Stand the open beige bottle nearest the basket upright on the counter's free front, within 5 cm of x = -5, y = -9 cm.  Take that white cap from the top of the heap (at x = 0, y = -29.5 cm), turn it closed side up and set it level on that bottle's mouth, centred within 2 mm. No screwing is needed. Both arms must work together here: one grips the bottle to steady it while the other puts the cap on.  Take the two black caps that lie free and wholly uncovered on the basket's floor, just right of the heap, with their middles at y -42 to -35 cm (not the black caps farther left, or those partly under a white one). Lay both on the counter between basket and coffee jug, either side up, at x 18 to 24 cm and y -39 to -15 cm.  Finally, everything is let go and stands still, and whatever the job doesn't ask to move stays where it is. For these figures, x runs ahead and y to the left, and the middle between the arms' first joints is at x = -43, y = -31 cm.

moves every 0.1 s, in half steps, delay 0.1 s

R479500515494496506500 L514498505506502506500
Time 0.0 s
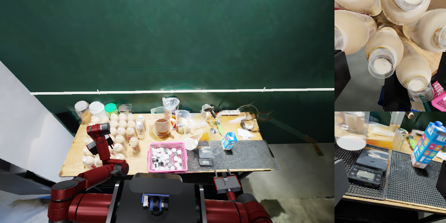C550 R601767332502537593596475508078e597735199 L389756361503600500577498564078e413734323

R457502528489492515500 L529496511514504509500
R424498549483486521500 L551494516525508515500
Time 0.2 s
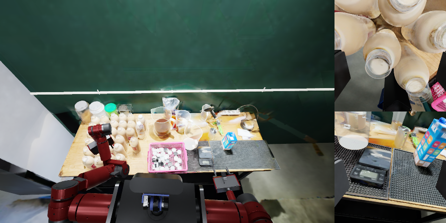C550 R598768334499540592597479510078e602737202 L391755362500600504577498564078e414735322

R403498564477482527500e631568644 L565492521531510523500e566524445
R393492571481476527500e607562663 L571492521531512523500e559528439
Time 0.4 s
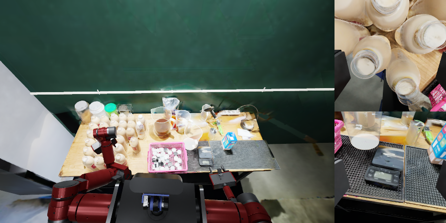C550 R589769339491548587598490516078e613743213 L396754365492599515579497561078e419737317

R399496567485474521500 L573494519531512521500
R397500559491470516477 L569494519531512523500
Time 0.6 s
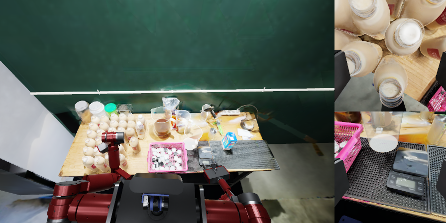C550 R578770346478553582597502525078e623749229 L403753368485595527582496558078e425740311

R392506551497466512477 L569496517531512523500
R392516541506460506492 L563498521531512523500e472546459
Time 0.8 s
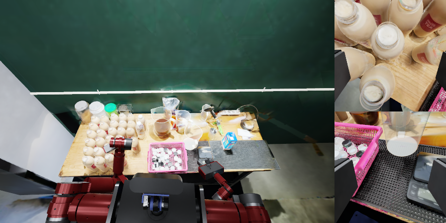C550 R566771351465554576593509536058e625752242 L411751370478589540584497554078e427744305

R391522533512454501500e542486598 L557500521531512523500e455546470
R391530523516450499500e545476606 L545500526535512524500
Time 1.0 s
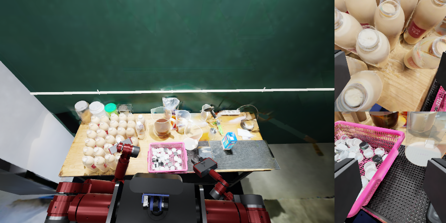C550 R553772355451551571585510551054e627753252 L418751373473581552586497550078e425748301

R395532523520448495500 L541504526535510522500
R397534521520450493500 L535510524535510520500
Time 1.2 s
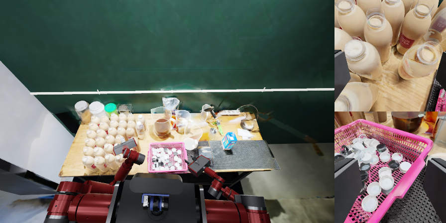C550 R541776357438546563573506568054e631750263 L422750376469571564589497546078e420752297

R391532523522448495500 L531512527537512520500
R389532523520448495500e483446653 L523514529537510520500
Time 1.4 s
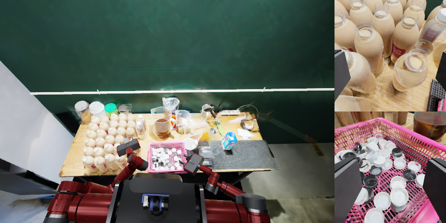C550 R529780358427543553559499581054e631747276 L427750380467558574591497542078e415756294

R391530525522448495500e459434662 L519514531539510520500e452524464
R391532525522448495500 L517516531539510520500e458520464
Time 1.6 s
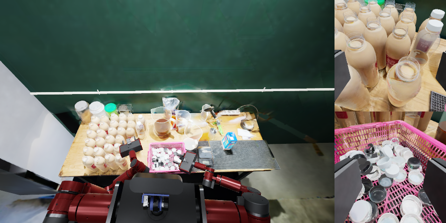C550 R516783360418540541542493591054e628742292 L429751383466544584592497539078e410758291

R389530525522448495500 L517520527537510518500
R411522520518458495500 L511514524529508515500
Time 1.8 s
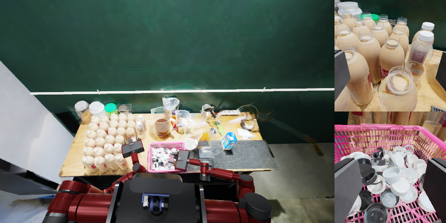C550 R505787362412538527523485596054e620735307 L432752387467528590594498535078e405760288

R433516513514470495500 L507510518521506513500
R464508506508486498500e449500512 L504504510510502508500e499502488
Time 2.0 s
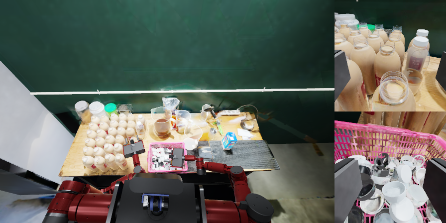C550 R496789364409538517509479597054e609731315 L433754389469518593595499532078e402761288

R488500501e486508497 Le509502484
L498504498
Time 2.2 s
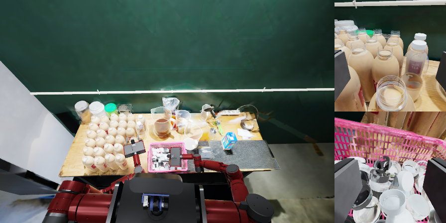C550 R494790364409539514505477597054e605731317 L433754390469514594595500531078e401761288

hold
hold
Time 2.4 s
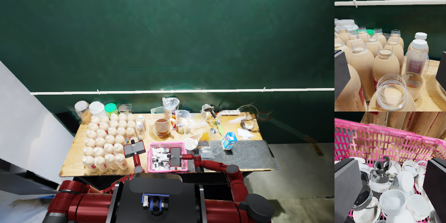C550 R493790364409538514505477597054e605731317 L433754390469514594595500532078e402761287

R498514504500500500495 L498520504
R496528508500502500495 L496540508
R490546510502504500500 L495564512
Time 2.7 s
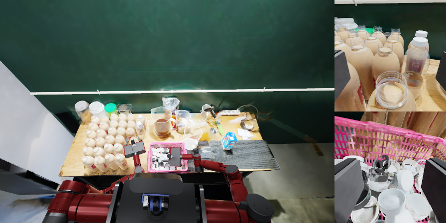C550 R493792365409538515506477597051e603732316 L433757390469514594595500532078e401761287

R488558511 L493580516e496502494
R488550507e441538469 L495580512e500500494
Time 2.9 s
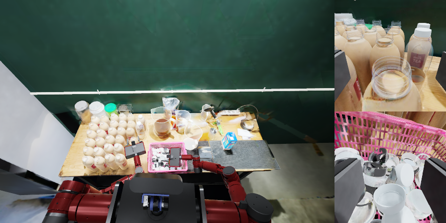C550 R493797367409538516507476597050e598735314 L433764392469514594595500531078e400761287

R490536506500502500500e445532468 L496576504
R492524504 L498560500
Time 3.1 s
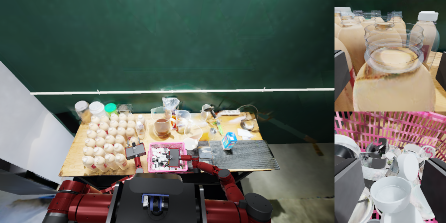C550 R492802368409538516507476597050e592738311 L432773393469514594595500532078e400761287

R494516502 L498546500
R496510500 L500534500
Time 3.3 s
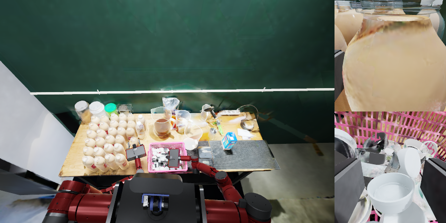C550 R491804369409538517508476597050e588740309 L432779393469514594595500532078e400761287

R498506498 L500524500
R500502498500500498495 L500512500500500500495
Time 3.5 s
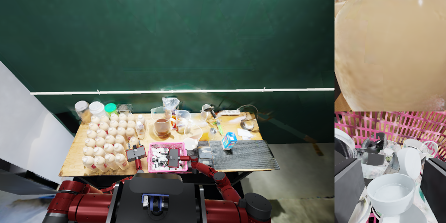C550 R491804369409537517508476597050e586740309 L432782393469514594595500531078e401761288

R502500500500500500495 L500502502500500500495
R502500502500500500490e496504496 L500500500500500500490
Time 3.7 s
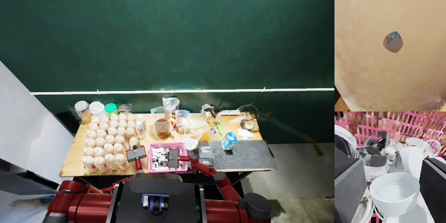C550 R491804368409538517508476597046e587740309 L432783393469514594595500531074e401761288

R500502500500500500490 L500500500500500500495
R500502500500500500490 L500500500500500500490
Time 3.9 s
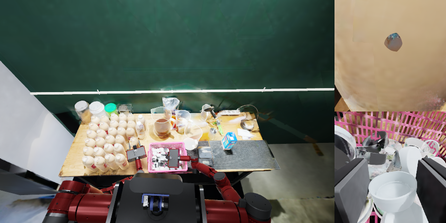C550 R491804369409538517508476597039e586741309 L432783393469514594595500531073e401761288

R500502500500500500490 L498500500500500500495
R500502500500500500495 L498500500500500500495
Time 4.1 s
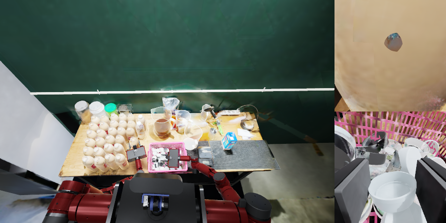C550 R491804369409538517508476597038e586741308 L432783393469514594595500531072e401761288

R500502500500500500495 L500500500500500500495
R502502500500500500495 L500500500500500500505
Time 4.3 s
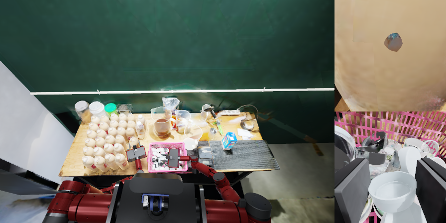C550 R491804369409538517508476597038e585741308 L432783393469514594595500531072e401761288

R502502498500500498505
R500500498
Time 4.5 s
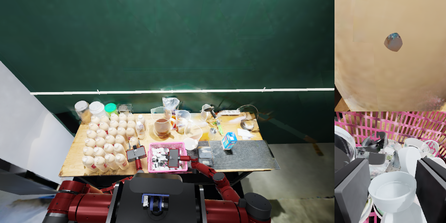C550 R491804369409538517508476597038e586741308 L432783393469514594595500531072e401761288

hold
hold
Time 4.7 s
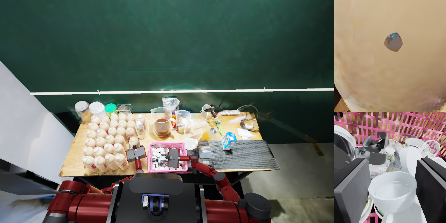C550 R491804368409538517508476597038e586741308 L432783393469514594595500531072e401761288

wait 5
R502486500 L504494496
R502470498 L506490494
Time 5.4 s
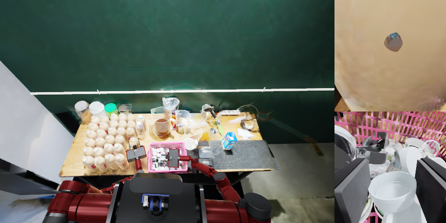C550 R491804368409538517508476597038e588740309 L432783393469514594595500531072e401761288

R506446498496502502500 L519486479500508500500
R506432496492502504500 L530482465500516500500
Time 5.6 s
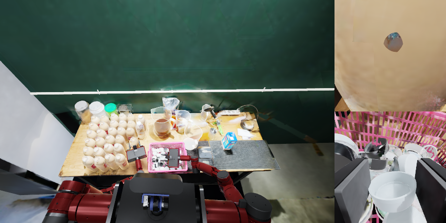C550 R491800368409539517508477597038e593739311 L433782392470515594595501530072e400761287

R504432498470512509500 L540490444500528500500
R500440496447520514500 L547496432500538498500
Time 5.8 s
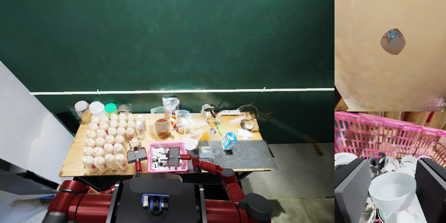C550 R491793367409538516511484598038e599736313 L437780387478514596597500523072e397762283

R494446494427526521500 L533500424500542500500e421510429
R490452494413532524500e516488507 L519500423500542500500e413502428
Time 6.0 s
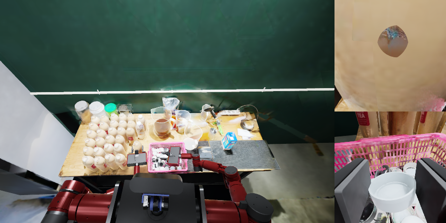C550 R491787366408535516520509598038e603733315 L442779380493514599600500507072e389764277

R490454492409532526500e516492503 L506506420500540500500
R490452492409532526500 L506506418500540502500
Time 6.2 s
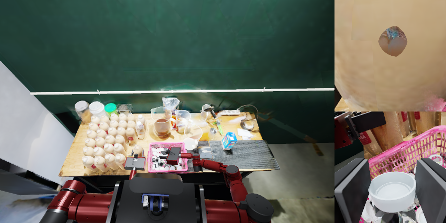C550 R489782366407532516529544585038e605731316 L444779372508514599600499492072e380764271

R486454491407532524500 L504506418500542502500e400474460
R483454489407530526500 L504504420500542502500e404466462
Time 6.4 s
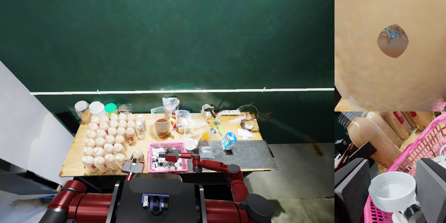C550 R488777365406529517533574559038e606730317 L446779363524514596597499476072e368761267

R475458483407526526500 L499508436500532502500
R469462481407524526500 L500510452500524502500
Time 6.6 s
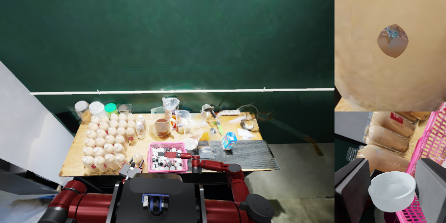C550 R486773364405525518529592525038e607729318 L446780355537514592593500462072e359758264

R457466474407520530500e482516493 L501514476500512502500e481490483
R449470470405518532500e473524487 L500516494e507502474
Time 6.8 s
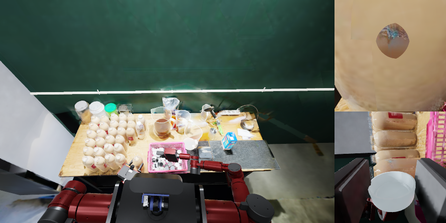C550 R483769361404522518520597488038e606729318 L446781351544514589589500455072e355756264

R442476465405516532500 L498512500
R436476461405514534500 L500508500
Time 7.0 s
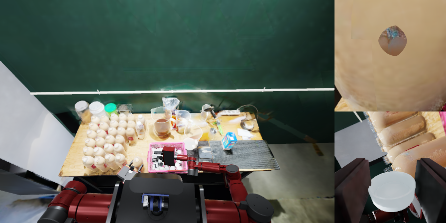C550 R477766358403516518506588452037e603732316 L446783350544514588589500455072e355756262

R432478461405514534500
R432480461405514534500 Le507502482
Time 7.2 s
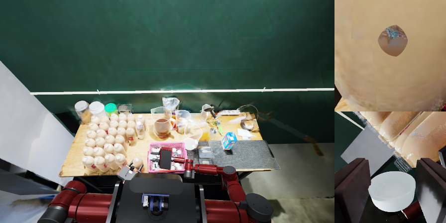C550 R471764355402510519492565424037e598734315 L446783350544514589589500455072e356756262

R434480463409512534500 Le509502478
R436480465415512532500
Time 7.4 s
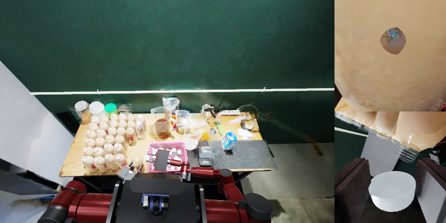C550 R464762351402505521481532407037e593738311 L446783351545514588589501455072e356756260

R439490481447508520500
R442498495474502511500
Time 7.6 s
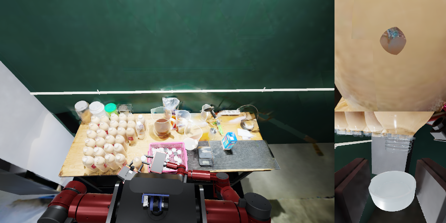C550 R457760348403502525475504403037e587741308 L446783351544514589589500455072e357756259

R456502502490500504500
R466502504e460492498
